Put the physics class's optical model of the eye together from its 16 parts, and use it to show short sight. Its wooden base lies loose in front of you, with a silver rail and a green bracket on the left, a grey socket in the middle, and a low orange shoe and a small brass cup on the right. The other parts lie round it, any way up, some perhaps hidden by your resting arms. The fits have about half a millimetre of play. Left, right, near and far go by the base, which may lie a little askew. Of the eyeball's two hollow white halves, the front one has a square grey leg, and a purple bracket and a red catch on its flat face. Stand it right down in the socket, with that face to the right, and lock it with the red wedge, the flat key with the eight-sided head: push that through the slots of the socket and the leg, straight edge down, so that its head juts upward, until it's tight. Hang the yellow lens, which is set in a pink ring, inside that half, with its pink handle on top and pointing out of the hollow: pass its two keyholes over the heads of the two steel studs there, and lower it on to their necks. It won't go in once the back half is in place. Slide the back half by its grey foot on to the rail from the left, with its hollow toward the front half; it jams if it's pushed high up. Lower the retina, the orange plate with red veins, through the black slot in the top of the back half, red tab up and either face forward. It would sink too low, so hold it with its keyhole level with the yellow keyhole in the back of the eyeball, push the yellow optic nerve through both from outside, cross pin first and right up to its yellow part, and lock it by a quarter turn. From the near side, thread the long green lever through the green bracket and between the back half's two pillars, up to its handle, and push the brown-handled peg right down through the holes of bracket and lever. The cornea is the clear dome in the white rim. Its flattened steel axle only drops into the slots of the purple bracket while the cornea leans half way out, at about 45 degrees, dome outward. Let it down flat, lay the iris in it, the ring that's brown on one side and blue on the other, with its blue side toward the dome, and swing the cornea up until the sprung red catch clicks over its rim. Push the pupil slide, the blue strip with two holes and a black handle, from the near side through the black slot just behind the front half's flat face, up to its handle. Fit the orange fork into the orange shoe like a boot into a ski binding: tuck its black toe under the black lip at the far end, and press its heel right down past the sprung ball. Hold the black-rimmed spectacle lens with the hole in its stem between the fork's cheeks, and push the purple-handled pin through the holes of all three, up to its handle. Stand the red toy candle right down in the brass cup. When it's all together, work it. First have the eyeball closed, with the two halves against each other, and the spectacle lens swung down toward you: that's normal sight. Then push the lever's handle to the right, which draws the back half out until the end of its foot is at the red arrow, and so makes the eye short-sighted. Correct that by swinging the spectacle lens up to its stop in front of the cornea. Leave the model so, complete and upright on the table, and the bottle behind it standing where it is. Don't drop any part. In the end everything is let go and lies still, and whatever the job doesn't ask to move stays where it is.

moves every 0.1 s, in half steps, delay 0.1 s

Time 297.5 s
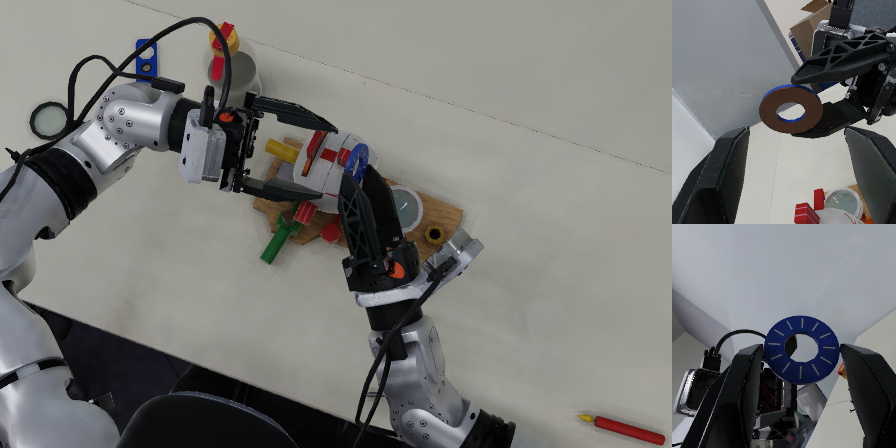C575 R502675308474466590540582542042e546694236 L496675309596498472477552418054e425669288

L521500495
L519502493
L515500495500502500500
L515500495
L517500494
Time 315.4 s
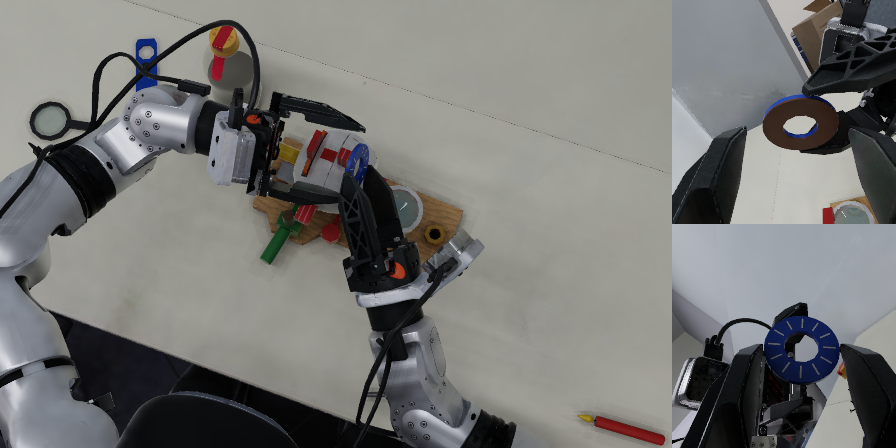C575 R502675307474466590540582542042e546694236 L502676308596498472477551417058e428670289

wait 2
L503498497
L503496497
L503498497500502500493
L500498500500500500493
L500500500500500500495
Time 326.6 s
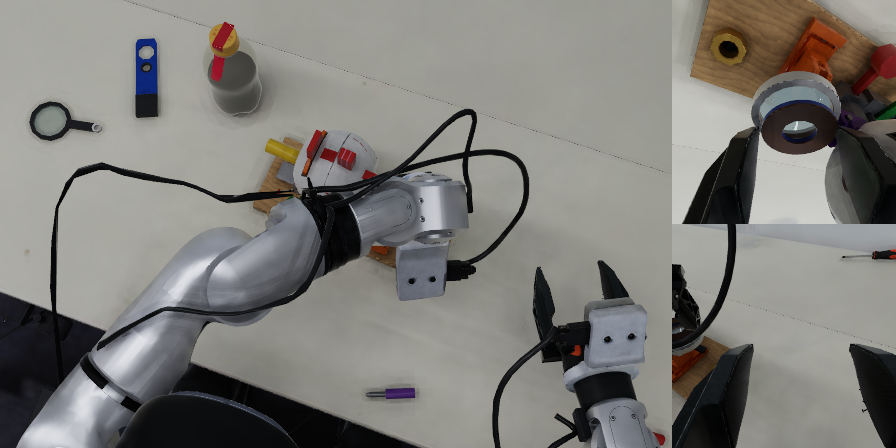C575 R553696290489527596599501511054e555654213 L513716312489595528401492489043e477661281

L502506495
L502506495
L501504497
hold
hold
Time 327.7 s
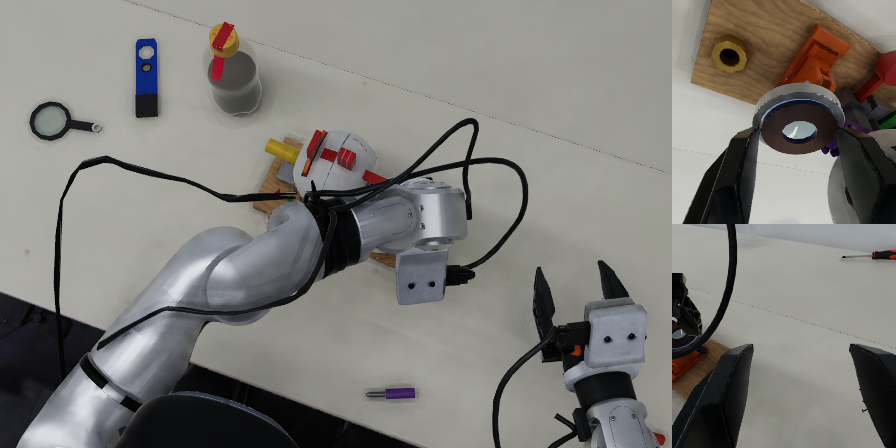C575 R553696290489527596599501511054e555654213 L514718311490595530401493489043e477661281

L500500500
hold
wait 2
R482516509502490499500 L500500500500500500514
R464532517504482501500 L500500500500500500507
R447546523504474499500 L501490496500500500505
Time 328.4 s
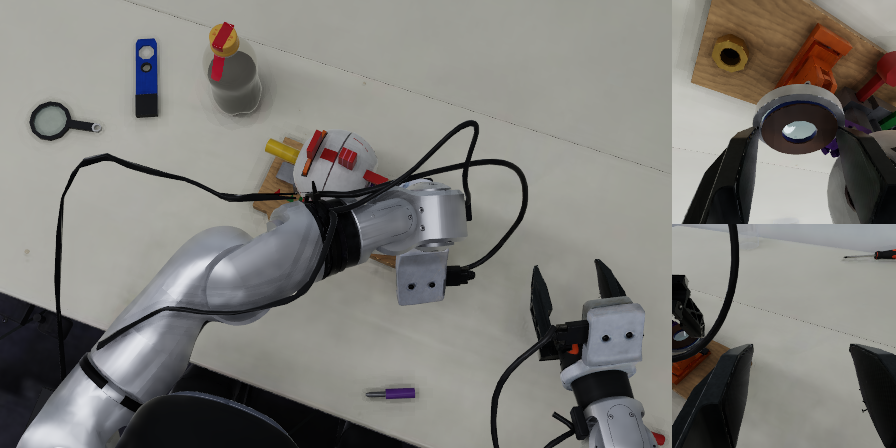C575 R550699292485525596599504515054e555658213 L514718311490595530401493489051e477661281

R443550524503472497500 L502480493
R448548520502472495500 L503474490
R450552520502472495468 L500466487499496496500
R447556519501472496468 L497464484496494495500
R449552518501474496479 L494466483496492495500
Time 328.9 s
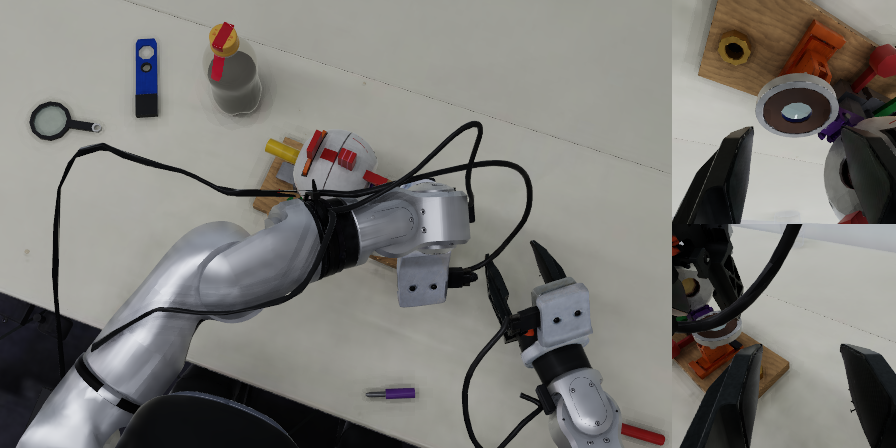C575 R538708298466520592594503534026e556673218 L513712310491595531401494489049e474656282

R447554519501472496475 L485478476492488490500
R445556519503472497478 L472482474488482485500
R447554519503474497490 L469488473488482483500
R448550520502474495500 L467492467485480482500
R445548526503474497500 L462492465486478479500
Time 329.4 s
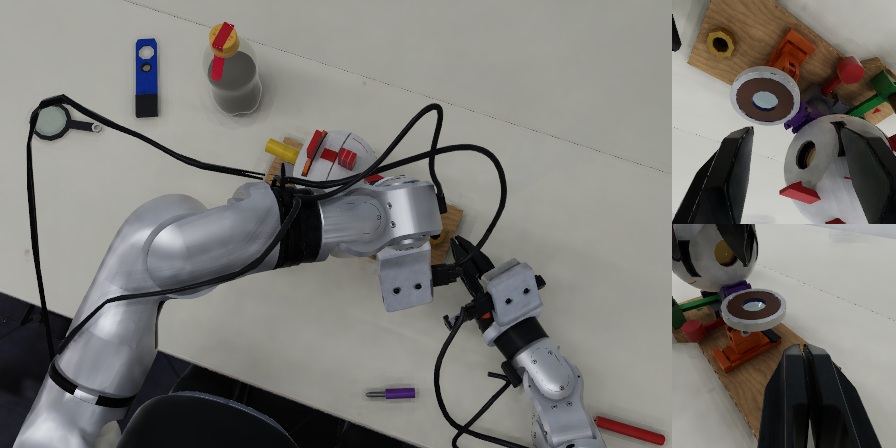C575 R525720304448518584585502552000e552686227 L506709306497597522403503475049e464648285

R455538522501480497500 L469492471488480483500
R469528519501488496500 L465492466487480481500
R474518522501492496500 L460490465484476478500
R476512517501494497500 L449486463482470472500
R487508507 L451490456482472472500
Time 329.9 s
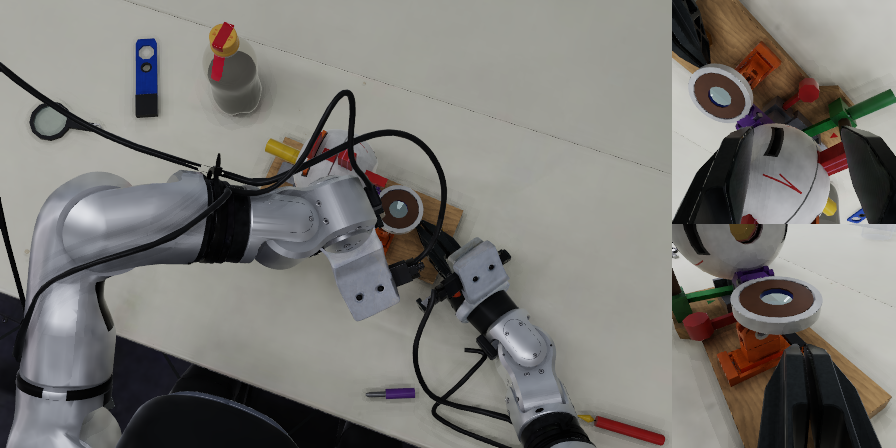C575 R519725309443517580582501558000e549692233 L495707301509599512412514455049e449644287

R495504498 L453490463482472472500
R493500498 L453492470482472472500
R491500499 L459494479482472472500
R493500498 L458498483482472472500
R493500498 L461500486483474474505
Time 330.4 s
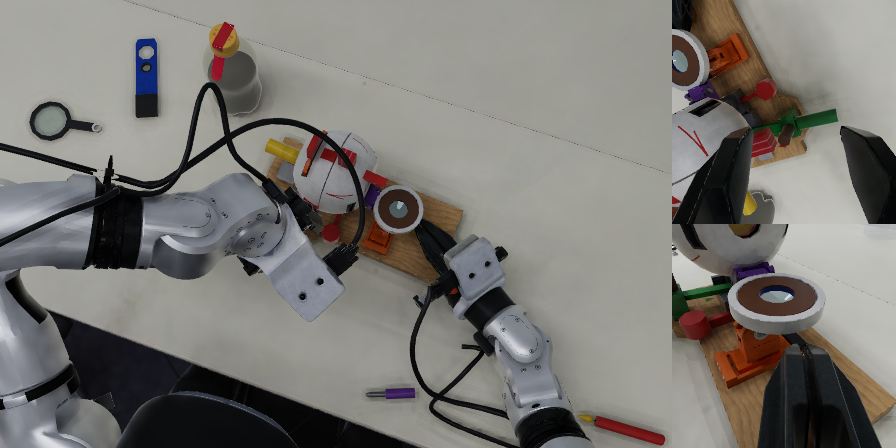C575 R519725309442518580581501558000e548692234 L483706298527596505431523432050e430645284

R493500498 L460498489483474474505
R496498499 L460500489483474474505
L458500489480474473500
L460500489480474473500
L460498489482474472500
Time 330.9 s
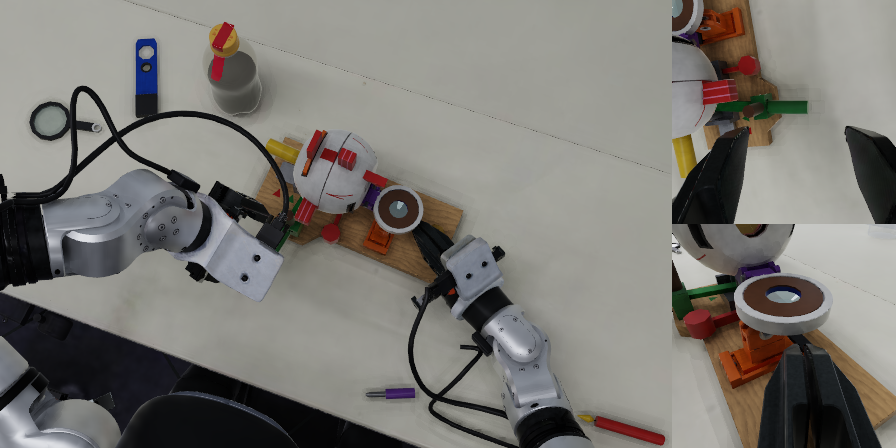C575 R518725309442518579581501559000e548692234 L474706297543590501452524416055e416650277

L461498491482474472500
L461498492482474472500
L464498500483476474500
L465498508483474474500
L468498518482474472500
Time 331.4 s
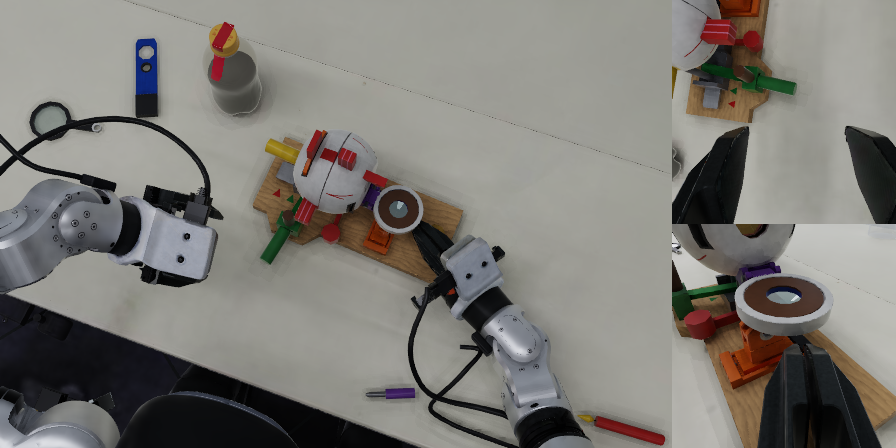C575 R518725309442518579581501559000e548692234 L463706298561579504480519404055e405655265

L467496522482472472500
L467496526482472472500
L469494526482472472500
L481494517486482479500
L484494514490484482500
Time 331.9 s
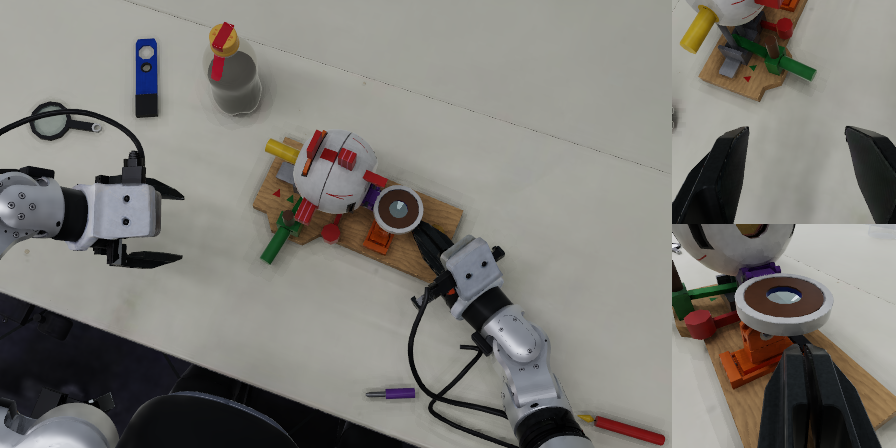C575 R518725309442518579581501559000e548692234 L456706303572569508502510400055e403656261

L488494513490486484500
L486496514490486484500
L489496510491488486500
L494496506494492489500
L496496506495494491500
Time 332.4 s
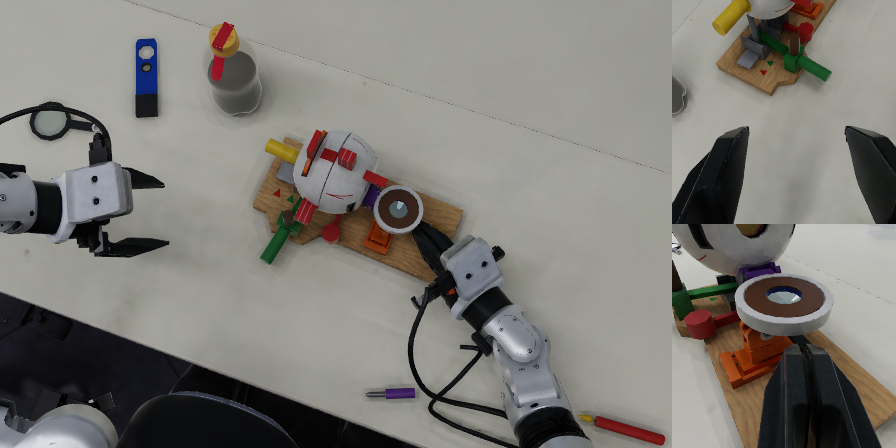C575 R518725309442518579581501559000e548692234 L453705306577563512513504401055e403656261

L494496506495492491500
L493496509494490489500
L494496508494492489500
L498496505495496491500
L503496501496500495500
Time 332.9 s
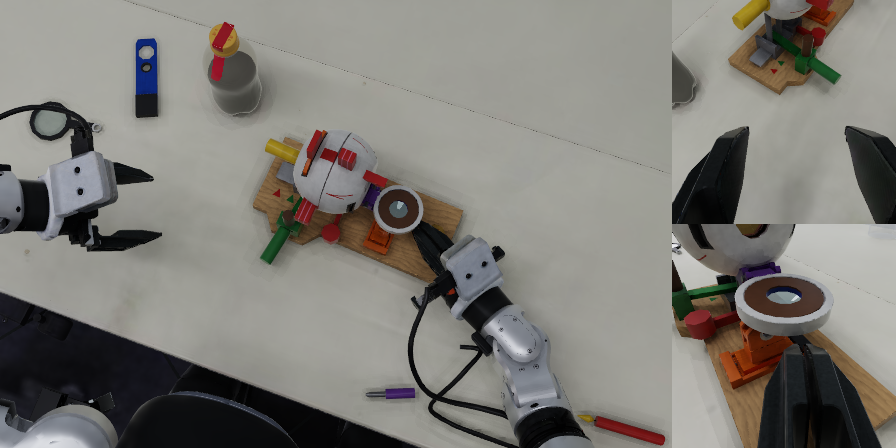C575 R518725309442518579581501559000e548692234 L450705308579559516520500402055e403657261

L506496498
L506496498
L506496498
L506496500
L506496500
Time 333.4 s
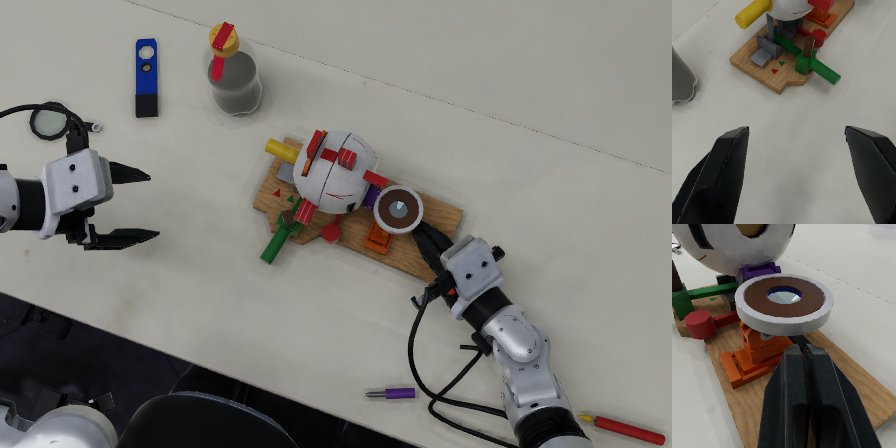C575 R518725309442518579581501559000e548692234 L450705308579559515520499402055e403657261

L504498499
hold
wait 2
R500498500498498501500
R502494499
R502486499
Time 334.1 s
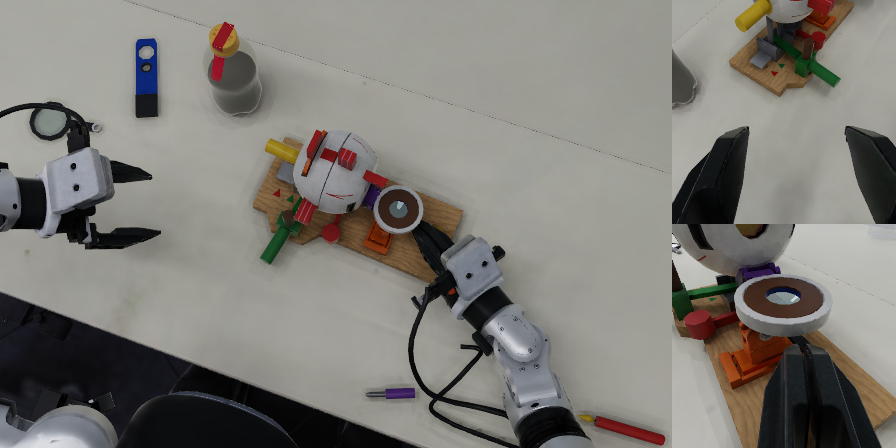C575 R519724309441519579580500560000e549691233 L451705308580559515519498402055e403657261

R502478499
R499468503
R497464503
R491462505
R488460508
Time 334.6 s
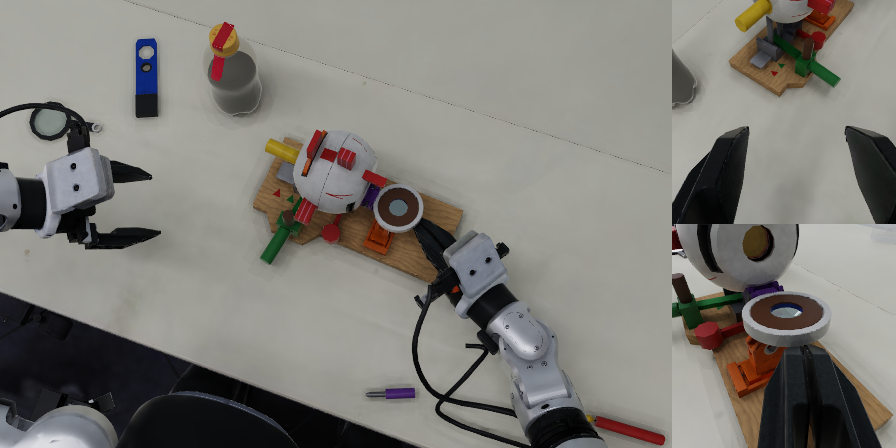C575 R518719309440520578579500561000e551688233 L451705308580559515519498402055e403657261

R482460510
R481462511
R477466512
R477470512
R476472515
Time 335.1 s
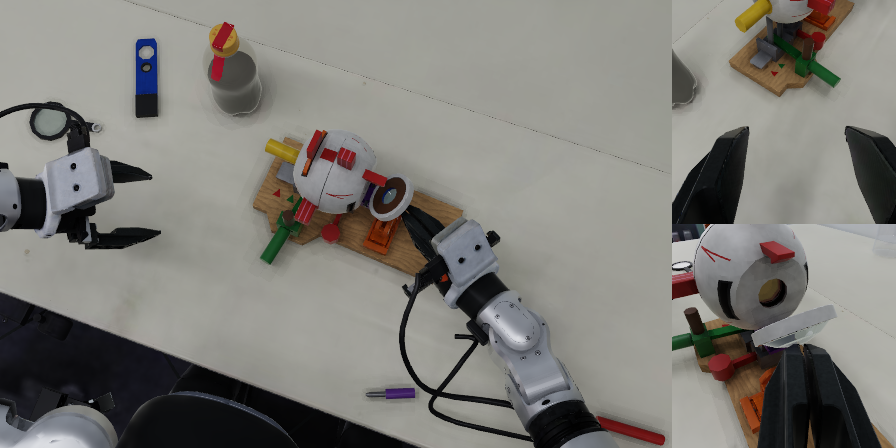C575 R514713310440519578579501561000e552685234 L451705308580559515519499402055e403657261

R476474515
R479482512
R482486509
R487490507
R487492507
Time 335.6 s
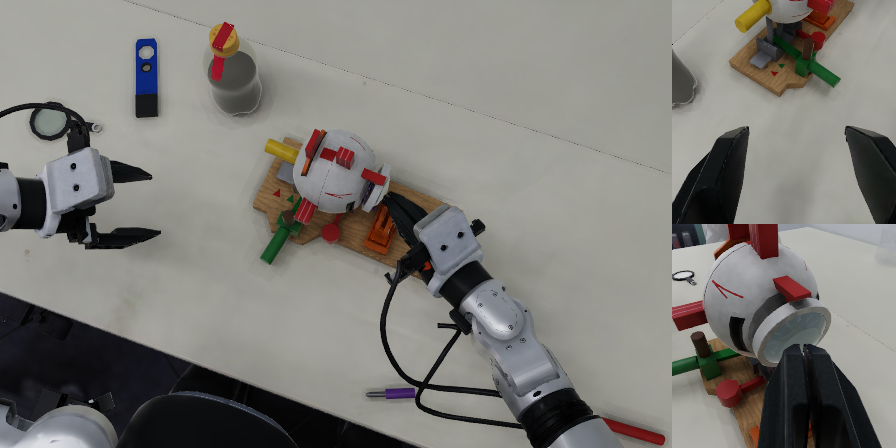C575 R510710312441520578580500560000e552684236 L451705308580559515519499402055e403657261

R486494507
R491496505
R495496504
R496498501
R496498501
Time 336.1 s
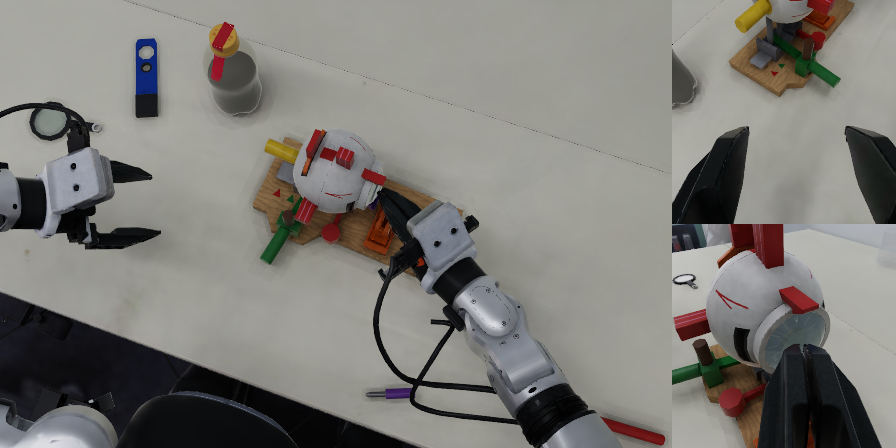C575 R509709313441519578580501560000e552684236 L451705308580559515519499402055e403657261

R496498501
R496498501
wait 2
L499506509502490499500
L495510517502480499500
R508496493 L494516525502468499500
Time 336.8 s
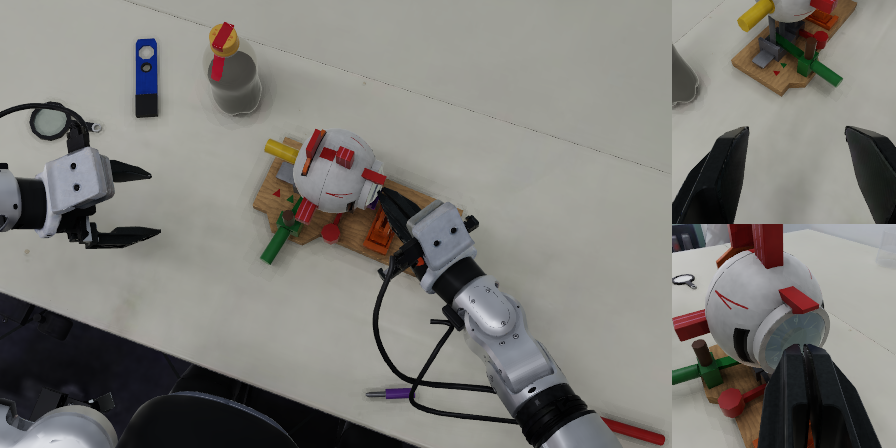C575 R509709313441519579580501560000e553683235 L451706310579558521525500403055e403657261

R520494484 L490520533499462498500
R544490470497504499514 L487524534499458498500
R565486462495510498505 L487524534499458498500
R551486469496508499500 L492516524500472500500
R548484473496510499527 L495516521500474500500
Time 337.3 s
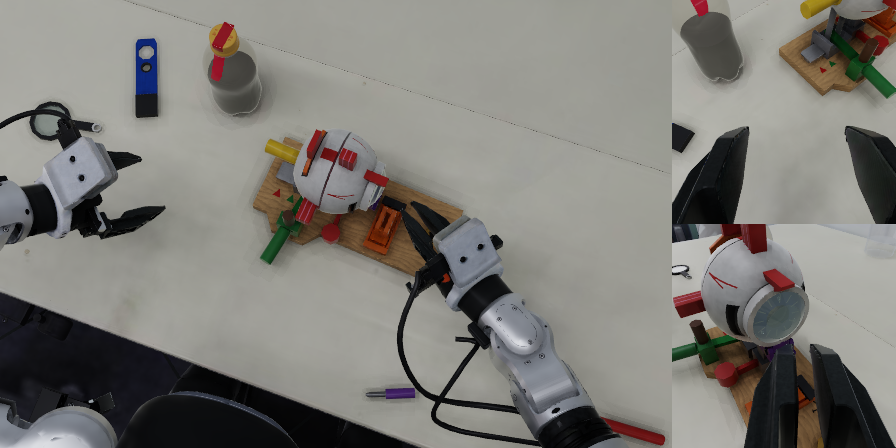C575 R518708307444523580582501557002e555679230 L449710316571557540549500413055e403657261

R557484469492512496532 L493516522500474500500
R568484465492514494521 L492518520498472501500
R566484464490514497528 L492516524500472500496
R567484462490516497524 L492516524500470500500
R566484464490516495514 L491516522499472498500
